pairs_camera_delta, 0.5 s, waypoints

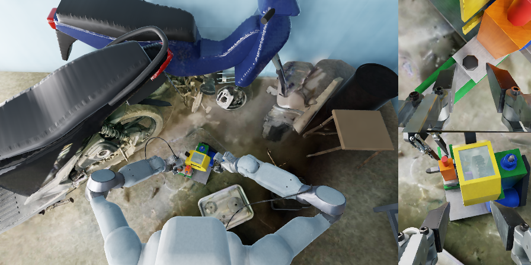R 80 184 1308, -50 10 86, 51 -77 38, 46. L -122 240 1508, 40 20 89, 45 80 -38, 32. Camera 1557, 1 -44 -90

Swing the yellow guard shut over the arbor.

R: position x=+0 y=+0 z=+0 rotation rx=+0.0 ry=+0.0 rz=+0.0 grip=+1 | L: position x=-43 y=+5 z=-96 rotation rx=+0.2 ry=+0.0 rz=+0.0 grip=+1
